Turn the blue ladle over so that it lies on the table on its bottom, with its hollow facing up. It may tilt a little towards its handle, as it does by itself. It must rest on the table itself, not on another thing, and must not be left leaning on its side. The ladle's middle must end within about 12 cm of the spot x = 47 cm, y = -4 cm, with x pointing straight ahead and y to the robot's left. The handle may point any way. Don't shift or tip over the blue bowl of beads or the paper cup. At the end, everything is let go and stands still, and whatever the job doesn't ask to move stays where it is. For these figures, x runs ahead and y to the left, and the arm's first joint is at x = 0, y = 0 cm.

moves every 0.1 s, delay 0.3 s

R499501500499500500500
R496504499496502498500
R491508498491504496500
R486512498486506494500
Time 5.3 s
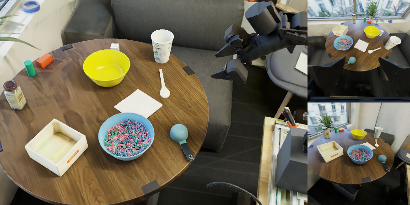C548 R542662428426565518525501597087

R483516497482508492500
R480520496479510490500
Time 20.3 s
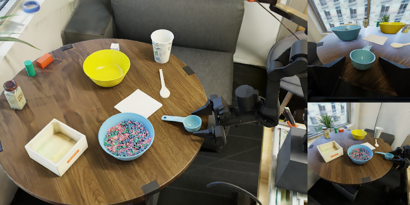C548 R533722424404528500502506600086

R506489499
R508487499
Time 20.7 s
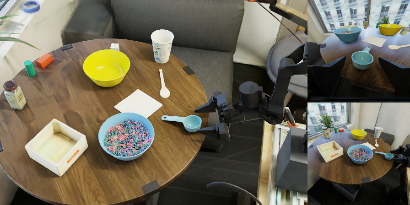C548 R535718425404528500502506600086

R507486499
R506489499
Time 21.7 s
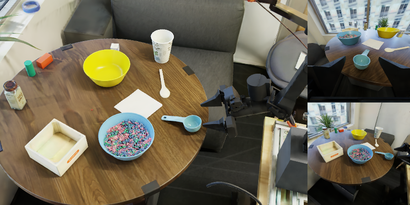C548 R539712425404528500501507600086

hold
hold
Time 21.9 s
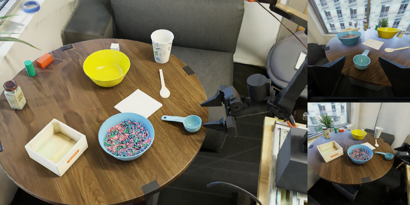C548 R538712425404528499501507600086

hold
hold
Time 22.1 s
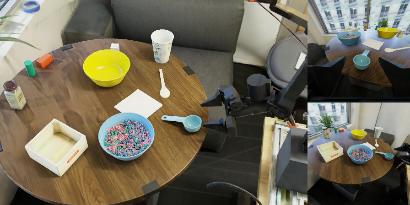C548 R538712425404528499501506600086

hold
hold
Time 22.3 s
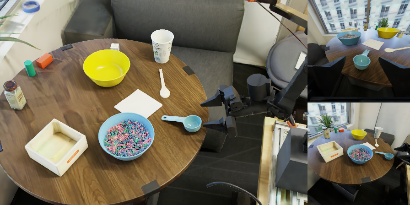C548 R538712425404528499501507600086

done
